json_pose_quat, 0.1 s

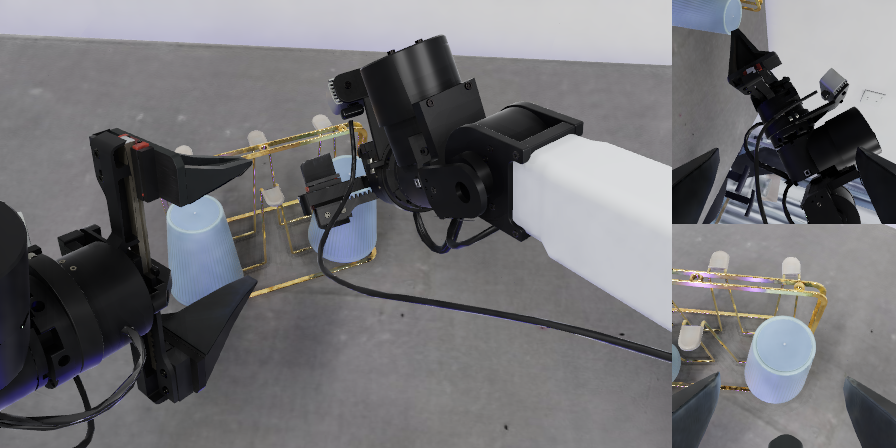R 393 -32 189, 63 33 -70, 48 -88 2, 76. L 218 43 307, 79 -55 -28, 34 1 94, 87. Camera -39 -49 622, 65 7 -76, 11 -99 0
{"right": {"position": [0.393, -0.032, 0.189], "rotation": [0.085, -0.892, -0.234, -0.378], "gripper": 0.076}, "left": {"position": [0.218, 0.043, 0.307], "rotation": [0.556, 0.668, 0.441, 0.222], "gripper": 0.087}}

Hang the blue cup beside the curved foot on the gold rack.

{"done": true}
